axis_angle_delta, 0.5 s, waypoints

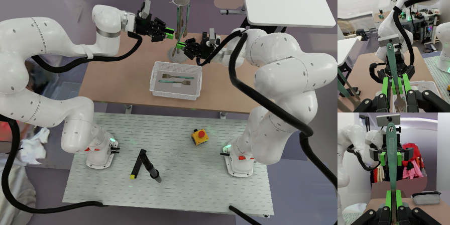R 432 -20 273, 2 97 25, 100 -2 0, 9. L 430 22 345, -2 -97 -26, -100 2 0, 27. Camera -258 -5 980, 40 2 -91, 6 -100 0

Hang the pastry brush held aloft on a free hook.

right position: 0.0 0.1 0.1; rotation: 0.59 -0.63 0.51 0.2; gripper: 0.0
left position: 0.3 -3.9 -1.6; rotation: -0.08 -0.99 -0.13 0.5; gripper: 2.7
